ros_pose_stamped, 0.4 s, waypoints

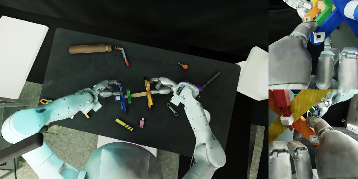R 444 -58 116, -49 84 -21, -69 -24 68, 23, tips -48 -80 197, -46 -112 198, -27 -79 96, -7 -82 91, 12 -87 82. L 413 92 137, -7 -93 -36, 67 22 -71, 27, tips -51 76 194, -50 115 195, -26 78 96, -7 82 92, 11 86 82. Camera 381 10 1287, 4 1 -100, 16 -99 0
right_pose: {position: {x: 0.4441, y: -0.0581, z: 0.1156}, orientation: {x: -0.481, y: 0.612, z: 0.621, w: 0.084}}
right_gripper: {position: 0.0233}
right_thumb: {thumb_x: -0.0482, thumb_y: -0.0801, thumb_z: 0.1974}
right_index: {index_x: -0.0456, index_y: -0.1118, index_z: 0.1980}
right_middle: {middle_x: -0.0271, middle_y: -0.0787, middle_z: 0.0959}
right_ring: {ring_x: -0.0067, ring_y: -0.0817, ring_z: 0.0913}
right_little: {little_x: 0.0123, little_y: -0.0870, little_z: 0.0820}
left_pose: {position: {x: 0.4133, y: 0.0917, z: 0.1366}, orientation: {x: 0.314, y: 0.762, z: -0.538, w: 0.178}}
left_gripper: {position: 0.0273}
left_thumb: {thumb_x: -0.0507, thumb_y: 0.0764, thumb_z: 0.1944}
left_index: {index_x: -0.0504, index_y: 0.1147, index_z: 0.1950}
left_middle: {middle_x: -0.0264, middle_y: 0.0784, middle_z: 0.0964}
left_ring: {ring_x: -0.0070, ring_y: 0.0817, ring_z: 0.0917}
left_little: {little_x: 0.0113, little_y: 0.0862, little_z: 0.0822}

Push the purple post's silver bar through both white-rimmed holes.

right_pose: {position: {x: 0.4300, y: -0.0301, z: 0.1157}, orientation: {x: -0.448, y: 0.639, z: 0.614, w: 0.119}}
right_gripper: {position: 0.0000}
right_thumb: {thumb_x: -0.0482, thumb_y: -0.0799, thumb_z: 0.1975}
right_index: {index_x: -0.0454, index_y: -0.1112, index_z: 0.1978}
right_ring: {ring_x: -0.0066, ring_y: -0.0816, ring_z: 0.0914}
left_pose: {position: {x: 0.4157, y: 0.1220, z: 0.1367}, orientation: {x: 0.356, y: 0.743, z: -0.547, w: 0.148}}
left_gripper: {position: 0.0000}
left_middle: {middle_x: -0.0263, middle_y: 0.0783, middle_z: 0.0965}
left_ring: {ring_x: -0.0070, ring_y: 0.0816, ring_z: 0.0918}
